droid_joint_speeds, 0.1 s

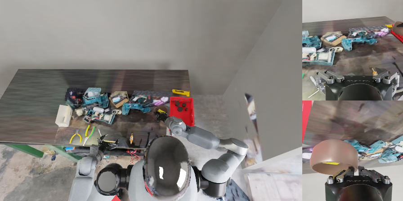R joints -25 50 -42 114 -99 20 -38, 508 35 183, 66 53 -53, -49 84 23, 11. L joints 135 -64 -73 -135 -37 25 23, 305 337 187, 79 -24 -57, -27 -96 2, 102. Camera -91 34 1313, 53 2 -85, 2 -100 -1

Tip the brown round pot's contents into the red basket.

[-0.40, -0.21, 0.40, 0.08, 0.41, -0.73, -0.15, 1.00, 0.00, 0.00, 0.00, 0.00, 0.00, 0.00, 0.00, 0.00]
